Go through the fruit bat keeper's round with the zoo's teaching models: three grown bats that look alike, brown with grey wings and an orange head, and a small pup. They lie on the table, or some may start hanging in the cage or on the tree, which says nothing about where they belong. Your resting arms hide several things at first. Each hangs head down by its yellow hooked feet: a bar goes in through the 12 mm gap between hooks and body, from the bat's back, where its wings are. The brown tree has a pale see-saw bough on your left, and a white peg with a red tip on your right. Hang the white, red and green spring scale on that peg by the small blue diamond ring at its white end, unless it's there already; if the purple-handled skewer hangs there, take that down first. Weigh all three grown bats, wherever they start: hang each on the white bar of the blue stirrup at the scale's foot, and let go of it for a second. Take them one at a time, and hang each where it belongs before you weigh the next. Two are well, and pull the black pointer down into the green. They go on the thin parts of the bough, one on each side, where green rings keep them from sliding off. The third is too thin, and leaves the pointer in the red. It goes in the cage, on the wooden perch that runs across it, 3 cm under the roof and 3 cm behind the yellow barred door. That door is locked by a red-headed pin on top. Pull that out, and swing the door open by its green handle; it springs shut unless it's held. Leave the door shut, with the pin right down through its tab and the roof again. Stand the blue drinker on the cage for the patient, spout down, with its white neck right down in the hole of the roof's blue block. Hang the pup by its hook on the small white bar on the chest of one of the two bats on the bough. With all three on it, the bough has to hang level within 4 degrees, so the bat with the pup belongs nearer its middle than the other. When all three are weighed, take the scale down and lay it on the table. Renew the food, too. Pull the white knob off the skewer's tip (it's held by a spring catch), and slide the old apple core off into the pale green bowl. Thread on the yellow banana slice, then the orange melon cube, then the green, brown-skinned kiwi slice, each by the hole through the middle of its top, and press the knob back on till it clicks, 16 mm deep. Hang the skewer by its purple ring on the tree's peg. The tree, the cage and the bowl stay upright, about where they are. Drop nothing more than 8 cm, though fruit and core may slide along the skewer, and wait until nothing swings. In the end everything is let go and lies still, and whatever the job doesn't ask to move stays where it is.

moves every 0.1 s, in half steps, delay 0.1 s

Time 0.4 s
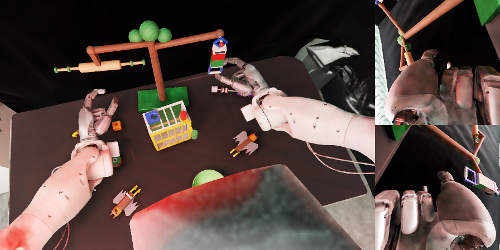C569 R533660361408526530464480409047e616605276 L433661335559515579419513558046e409616218

R617464492549484437500 L398458442510508582500e455442439
R602466493544488448500 L398458442513506580500e464450436
R585470495535490458500 L398458442513506579500
R559480498523494471500 L414462451512504568500
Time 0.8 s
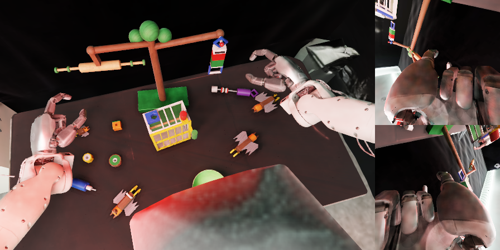C569 R554653359421551533476524406047e626595269 L412652323546541578432460561046e401604207

R540488499516498482500 L427468458513502558500
R517494499507498491500 L452478472511502541500
R506498502 L468484481509500527500
L488494490504500514500
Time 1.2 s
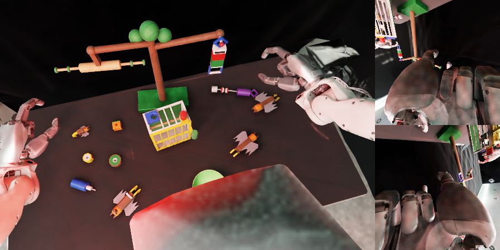C569 R559652359425555536479531407047e630592266 L401647316533548582450435558046e399599201

L496498499e500506492
Le500508494
L499504498
hold
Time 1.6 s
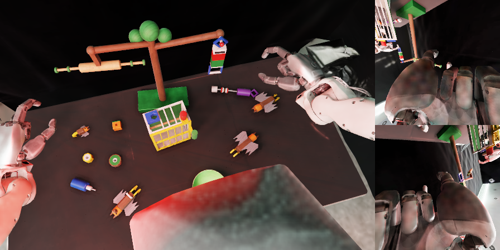C569 R559652359425555536479531407047e629592266 L401647316532548582451434557046e399600200

hold
hold
hold
hold
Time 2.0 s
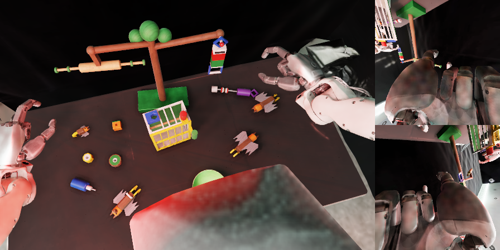C569 R559652359425555536479531407047e630592266 L401647316532548582451434557046e399600200

R501514484498492493491
R499528468494484486491
R501546444491474474500
R502562426489464466500
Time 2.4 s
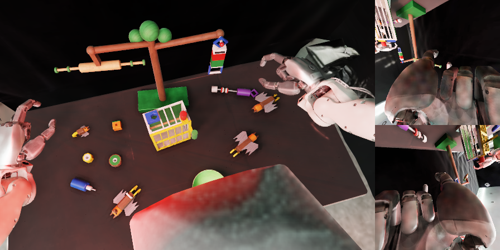C569 R559660349429568520499527404037e631591265 L401647316532548582451434557046e399600200

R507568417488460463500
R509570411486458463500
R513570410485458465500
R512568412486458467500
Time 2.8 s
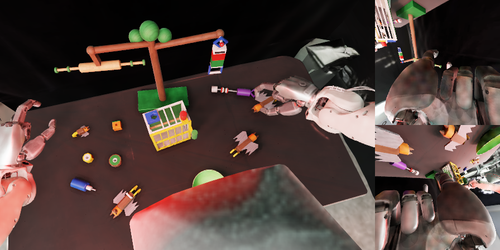C569 R560673332446584495531514406037e632590263 L401647316532548582451434557046e399600200

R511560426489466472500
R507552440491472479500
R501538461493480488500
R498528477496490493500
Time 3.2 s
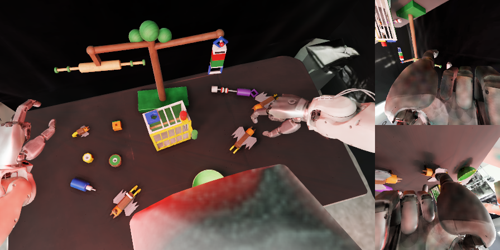C569 R562684319463590479552501415037e631591264 L401647316532548582451434557046e399600200

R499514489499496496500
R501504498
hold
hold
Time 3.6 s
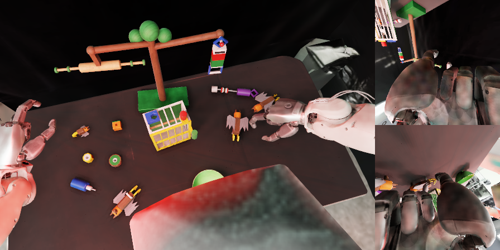C569 R562686318465591478554500416037e630591266 L401647316532548582451434557046e399600200

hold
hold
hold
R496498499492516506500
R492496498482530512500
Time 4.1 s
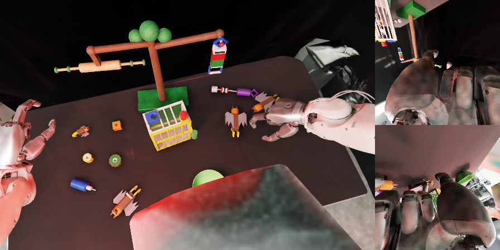C569 R561686318460589477546498411037e631591264 L401647316532548582451434557046e399600200

R489496495467550522500
R485494494456566529500
R488494490450570531500
R488492490444570536500
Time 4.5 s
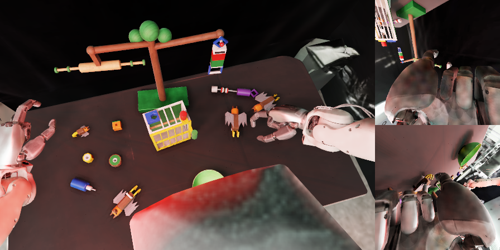C569 R558684317430568477503471404037e633593261 L401647316532548582451434557046e399600200

R488494490442568537500
R488496490439568539500
R487496488439564541500
R487498488438562543500
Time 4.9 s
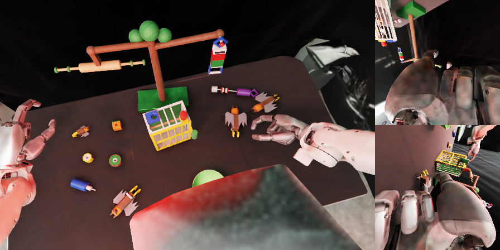C569 R555683315408538492478433429037e634594258 L401647316532548582451434557046e399600200

R487498488438560543500
R487500488436560544500
R486500490435560546500
R486500490439556547500
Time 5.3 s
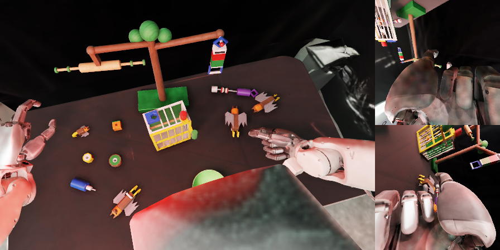C569 R552683313404509526485403481037e635596257 L401647316532548582451434557046e399600200

R484502489438556549500
R484504491438556549500
R484504491440558552500
R484506491442558552500
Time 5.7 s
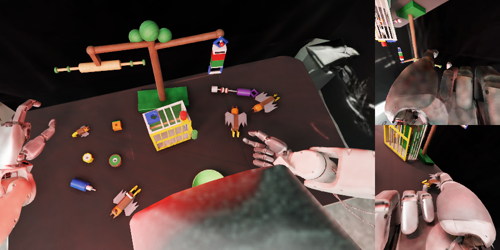C569 R548683311428497569532410529037e634600258 L401647316532548582451434557046e399600200

R485510494442558552500
R483512493441560554500
R483514493444560553500
R485516494445560553500
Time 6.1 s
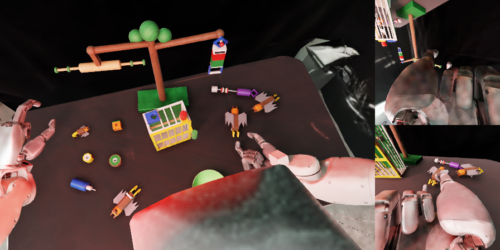C569 R546685310461509592573443537037e632604260 L401647316532548582451434557046e399600200

R487516494448560552500
R487518494450560552500
R489516495458552544500
R490516497467544536500
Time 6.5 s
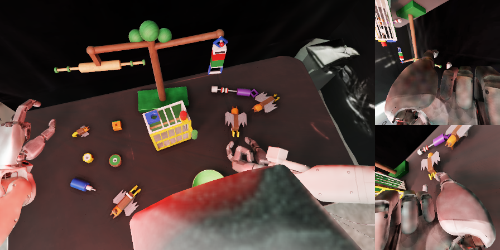C569 R543689309494535594598486511037e629609261 L401647316532548582451434557046e399600200

R494512500478532525500
R498508499485518515500
R500504500493508509500e504514485
Re504512485
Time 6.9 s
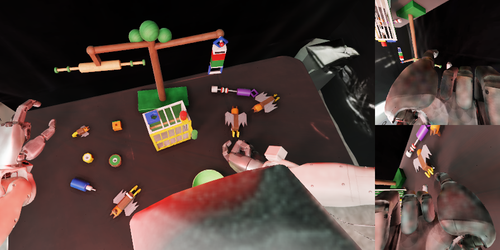C569 R542690310503545589600501496037e628612260 L401647316532548582451434557046e399600200

R503504497
hold
hold
R502508515
R501516532499502498500
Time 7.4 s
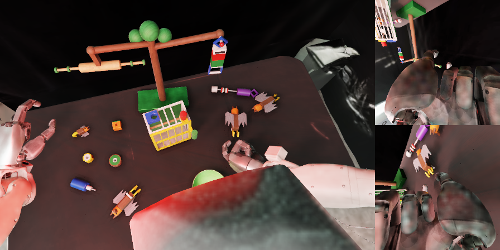C569 R543691311504546589600500496037e628614259 L401647316532548582451434557046e399600200

R499514533
R500514529e494522490
R499512525e499526483
R502516515
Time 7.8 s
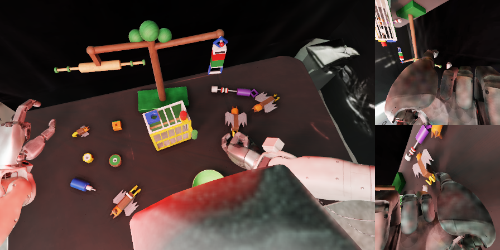C569 R543694318505546589600500495037e627616259 L401647316532548582451434557046e399600200

R500506508500500500463
R499500502500500500463
R500500500500500500486
R500500500500500500486
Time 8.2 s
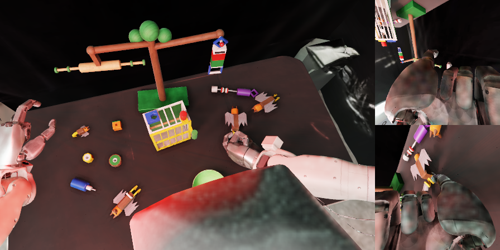C569 R543695319505546589600499495017e627617258 L401647316532548582451434557046e399600200

R500500500500500500486
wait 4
R500478500
R500458500
R501448502
R501446502e518486480
R503464503513488491490e516492480
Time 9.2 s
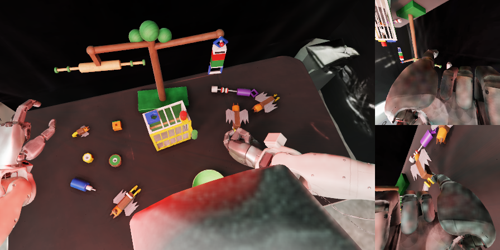C569 R542684319505546589600500495017e629614257 L401647316532548582451434557046e399600200

R503486497524474482490
R502486501538458469490
R503484503549448460490
R506486502555450453490
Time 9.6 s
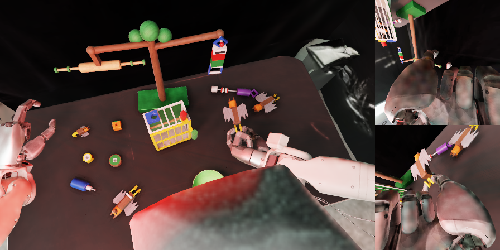C569 R543681319484521596595476521017e632611255 L401647316532548582451434557046e399600200

R506488500560450450490
R504490499560452448490
R506490500563454445490
R506488500565456446490
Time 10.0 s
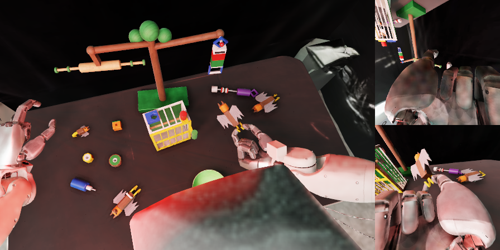C569 R543678318450489586565429529017e633608255 L401647316532548582451434557046e399600200

R506490500565458446490
R507492498568460444490
R507492498570462445490
R507492498572464445490
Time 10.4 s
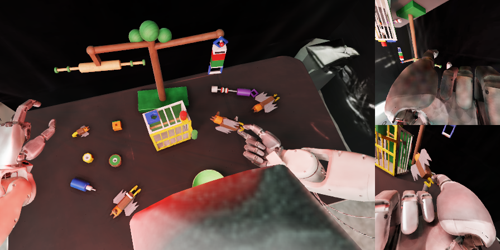C569 R545676318416481551517402491017e634606256 L401647316532548582451434557046e399600200

R507492498571466447490
R509494498573468448490
R509494498575468447490
R507494498575468448490
